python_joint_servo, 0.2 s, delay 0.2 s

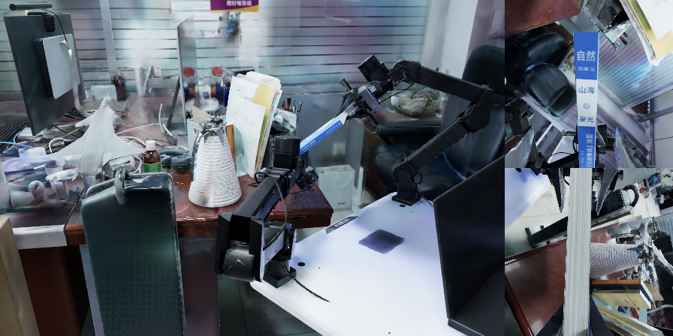R joints 30 46 64 -57 -36 -88, 148 -106 274, 24 83 -51, 60 28 75, 15. L joints -60 19 18 -8 -2 -129, 137 80 197, 51 -84 -17, 63 23 75, 72. Camera -586 900 633, 69 -61 -39, -67 -74 0
right.servo_j([0.518, 0.802, 1.119, -0.989, -0.622, -1.532])
right.gripper.move(0.015)
left.servo_j([-1.053, 0.326, 0.315, -0.139, -0.031, -2.259])
left.gripper.move(0.072)

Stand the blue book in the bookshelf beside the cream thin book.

right.servo_j([0.518, 0.802, 1.119, -0.990, -0.622, -1.532])
right.gripper.move(0.000)
left.servo_j([-1.063, 0.543, 0.295, 0.136, -0.062, -2.269])
left.gripper.move(0.014)
